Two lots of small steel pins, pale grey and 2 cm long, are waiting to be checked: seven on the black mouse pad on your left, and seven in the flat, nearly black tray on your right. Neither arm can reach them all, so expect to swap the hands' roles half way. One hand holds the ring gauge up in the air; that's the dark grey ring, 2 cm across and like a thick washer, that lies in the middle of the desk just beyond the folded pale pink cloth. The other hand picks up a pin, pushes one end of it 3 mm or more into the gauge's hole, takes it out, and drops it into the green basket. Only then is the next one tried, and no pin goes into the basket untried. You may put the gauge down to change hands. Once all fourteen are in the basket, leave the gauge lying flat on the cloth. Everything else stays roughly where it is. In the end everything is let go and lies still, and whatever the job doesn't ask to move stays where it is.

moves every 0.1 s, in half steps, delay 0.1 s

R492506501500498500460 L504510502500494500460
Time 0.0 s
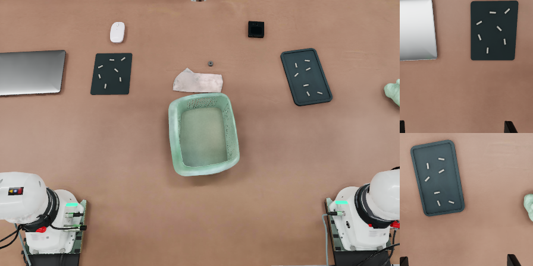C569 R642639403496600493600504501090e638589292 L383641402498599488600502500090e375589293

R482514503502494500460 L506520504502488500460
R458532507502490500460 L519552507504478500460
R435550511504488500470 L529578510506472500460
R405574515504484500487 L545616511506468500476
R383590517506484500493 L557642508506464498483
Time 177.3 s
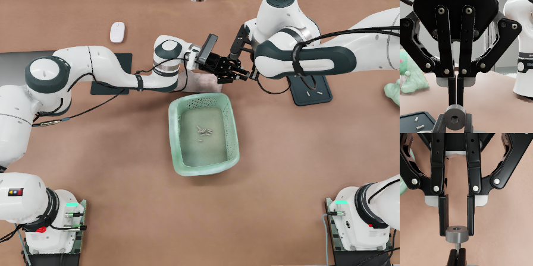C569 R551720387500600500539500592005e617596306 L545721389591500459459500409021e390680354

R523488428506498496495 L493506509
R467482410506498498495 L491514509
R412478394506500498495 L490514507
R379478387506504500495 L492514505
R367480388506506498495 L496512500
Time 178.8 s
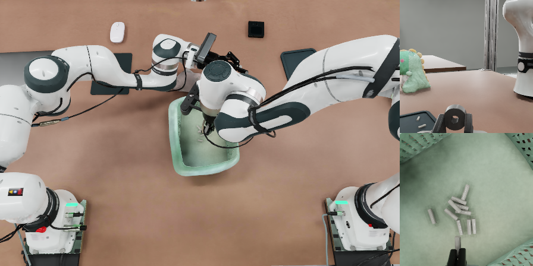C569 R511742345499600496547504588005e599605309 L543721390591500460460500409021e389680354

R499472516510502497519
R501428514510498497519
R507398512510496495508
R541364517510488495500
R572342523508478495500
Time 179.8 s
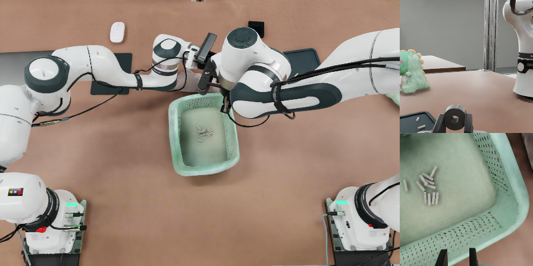C569 R528722359499600498529502596024e612596301 L544721390591500459459500409021e389680354

R696494568506450500500
R684496574506448500500
R676498579506446500500
R669504586506444500500
R661508592504444502500
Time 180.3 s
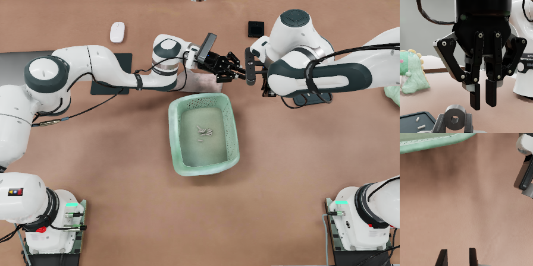C569 R562725376500600498496502600024e622592299 L544721390591500459459500409021e389680354

R654514597504444500500
R648520601504444500500
R638532608502444500500
R633540614502446500500
R611564618502450498500
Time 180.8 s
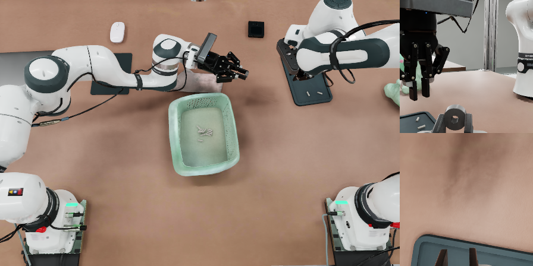C569 R591729395499600499462500592024e627594306 L544721390591500459459500409021e389680354

R593584615502452498500
R553598592502456496500
R523604572502458496500
R504586548502464494500
R498564532502470494500
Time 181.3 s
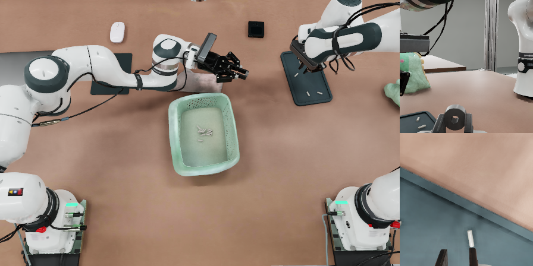C569 R605746412497600499439499579024e629603323 L544721390591500460460500409021e389680354

R502536522502478494500
R503516516504486494500
R505502512504490494500
R507498510504492494500
R507498508504492494500
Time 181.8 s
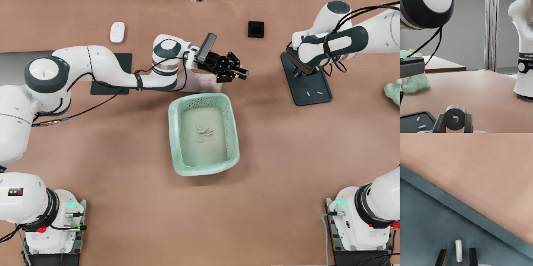C569 R604755414497600498433500574024e628609331 L544721390592500460460500408021e389680354

R507500508504492494500
R507502508504494494500
R508502505504494494500
R508502505504494494500
R508502505504494494500
R508502505504494494500
R508502503504494494500
R508502503504494494500
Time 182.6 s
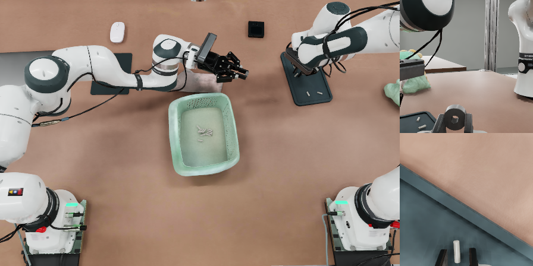C569 R604756415498600499432499574024e628610332 L544721390592500460460500408021e389680354

R508502501502496496500
R508502501
R506500500
R506500500
R506500500
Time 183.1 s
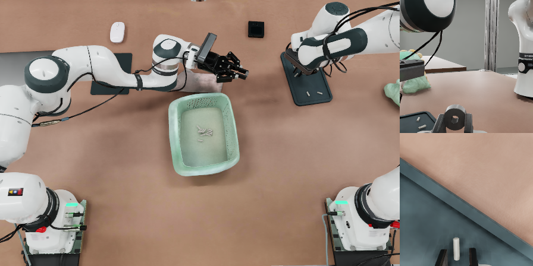C569 R604756415499600500430499572024e628610332 L544721390592500460460500408021e389680354

R504500500
R504500498
hold
R504500498500502498477
R502500498500500498477
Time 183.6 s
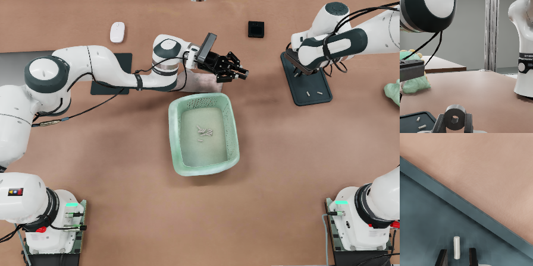C569 R604756416499600500430500572023e628610332 L544721390592500460460500408021e389680354

R502500498500500498477
R502502496498500500493
R500492496498500500495
R500484496498500500495
R500460494498512500495
R500436494498522500495
